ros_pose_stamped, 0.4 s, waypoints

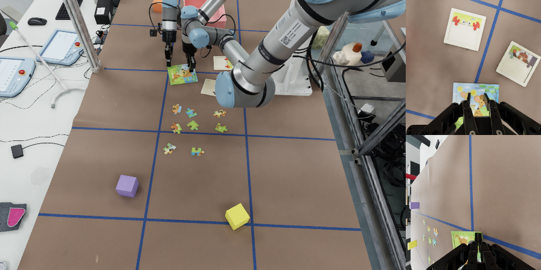R 599 -39 20, 2 57 -82, -3 -82 -57, 5. L 479 4 40, 0 0 -100, -29 96 0, 39. Camera 397 1098 1017, 0 -57 -82, -100 -3 2
right_pose: {position: {x: 0.5987, y: -0.0387, z: 0.0196}, orientation: {x: -0.953, y: 0.020, z: -0.007, w: 0.301}}
right_gripper: {position: 0.0053}
left_pose: {position: {x: 0.4786, y: 0.0035, z: 0.0404}, orientation: {x: 0.145, y: -0.989, z: -0.001, w: 0.000}}
left_gripper: {position: 0.0386}

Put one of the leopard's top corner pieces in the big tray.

right_pose: {position: {x: 0.5972, y: -0.0397, z: 0.0172}, orientation: {x: -0.955, y: 0.024, z: -0.002, w: 0.297}}
right_gripper: {position: 0.0047}
left_pose: {position: {x: 0.4920, y: -0.0370, z: 0.0189}, orientation: {x: 0.122, y: -0.993, z: -0.001, w: 0.001}}
left_gripper: {position: 0.0285}
